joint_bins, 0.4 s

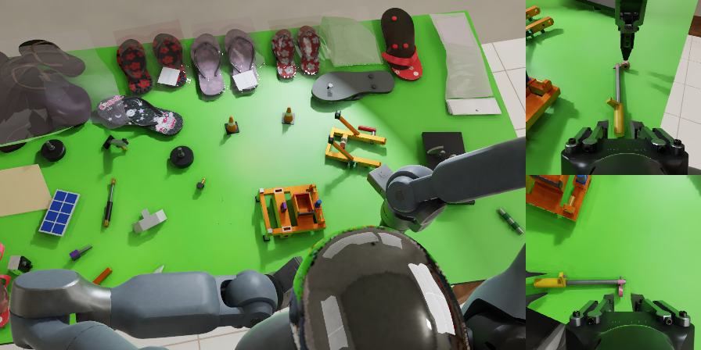R joints -122 -46 53 122 138 -25 31, 295 -228 43, -3 3 -100, 35 -94 -4, 23. L joints 8 -50 75 -122 -62 28 -28, 260 -104 19, 24 -64 -73, -93 -36 0, 31. Camera -38 104 1206, 43 -8 -90, -18 -98 0

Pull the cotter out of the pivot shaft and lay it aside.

128 128 128 128 128 128 128 55 123 122 136 133 123 122 125 63
